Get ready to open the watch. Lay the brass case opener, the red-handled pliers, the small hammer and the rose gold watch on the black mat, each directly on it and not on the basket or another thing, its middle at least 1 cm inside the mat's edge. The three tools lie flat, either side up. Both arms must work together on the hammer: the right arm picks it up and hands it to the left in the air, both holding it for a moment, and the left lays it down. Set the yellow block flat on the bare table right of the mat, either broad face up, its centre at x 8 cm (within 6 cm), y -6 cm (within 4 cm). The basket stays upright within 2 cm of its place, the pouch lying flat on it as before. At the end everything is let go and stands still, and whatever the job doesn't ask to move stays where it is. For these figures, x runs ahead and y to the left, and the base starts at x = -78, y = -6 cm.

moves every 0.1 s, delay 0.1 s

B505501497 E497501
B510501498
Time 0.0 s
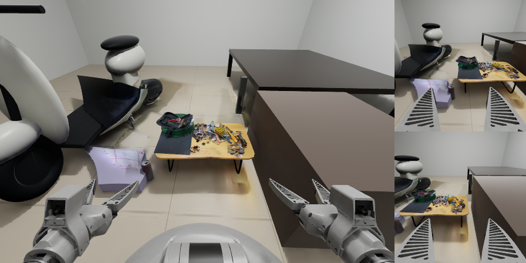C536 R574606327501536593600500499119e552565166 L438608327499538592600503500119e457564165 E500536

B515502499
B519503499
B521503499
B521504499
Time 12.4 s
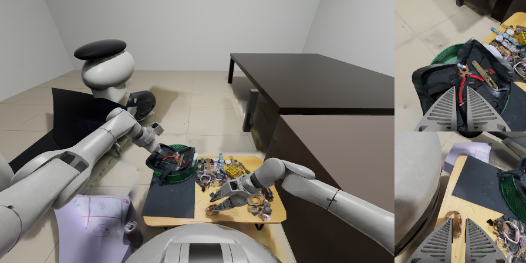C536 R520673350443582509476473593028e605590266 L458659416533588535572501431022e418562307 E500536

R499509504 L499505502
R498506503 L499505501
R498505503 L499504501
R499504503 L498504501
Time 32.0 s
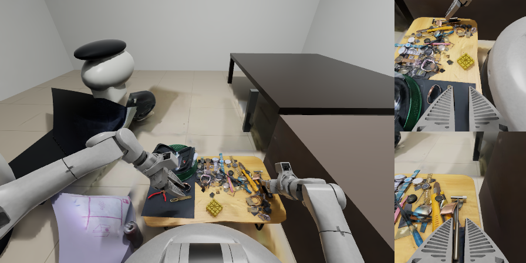C536 R591673383499575566600499502025e565607250 L486653354552585505508501400032e394564282 E500536

R496505501
R496504501
R496502501
R496502501
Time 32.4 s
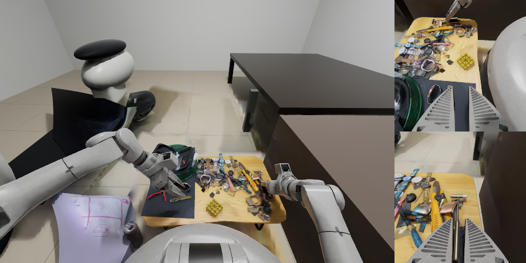C536 R591675383499575566600499502025e565607250 L486653354552585505508501400032e394564282 E500536

R496502501
R496502501
R496501500501499501475
R496500500501499501475
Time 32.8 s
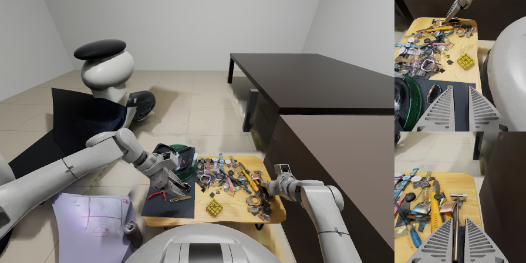C536 R591675383499574567600499503009e565607250 L486653354552585505508501400032e394564282 E500536

R496500499500499501492
R497500499500499501492
R497500499500499501492
R498500499
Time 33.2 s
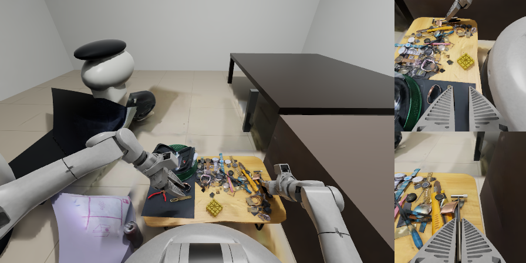C536 R590675383498574567600500503009e565607250 L486653354552585505508501400032e394564282 E500536

hold
hold
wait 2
R500488500
R501476500502500500492
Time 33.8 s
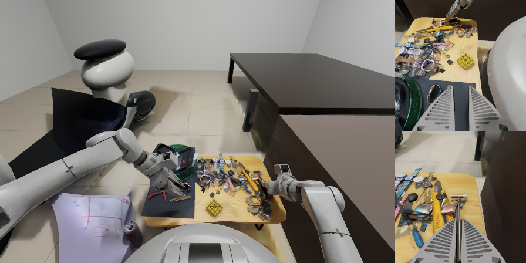C536 R590674383497574567600500504009e566607249 L486653354552585505508501400032e394564282 E500536

R491466498503494500492
R480464493503488500492
R469479489503481500492
R461495486502477499492
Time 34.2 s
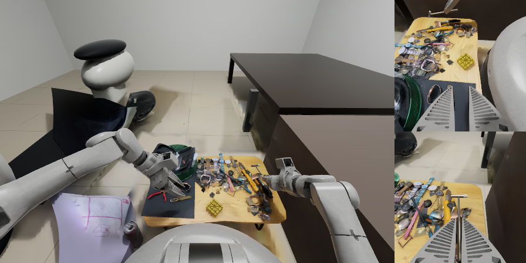C536 R581661381485571569598502520009e573607245 L486653354552585505508501400032e394564282 E500536

R460500485502475499492
R460500485502475499492
R461501486502475499492
R460501486502475500492
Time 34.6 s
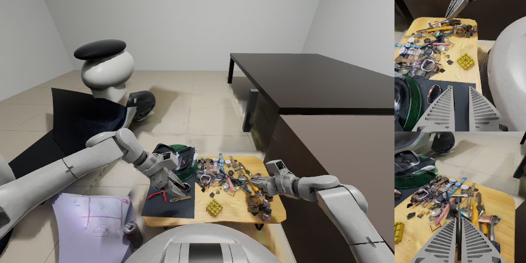C536 R563662374460569560584501554009e585604242 L486653354552585505508501400032e394564282 E500536

R461499488502476500492
R460496490502476500492
R460495492502476500492
R461495493503476501492
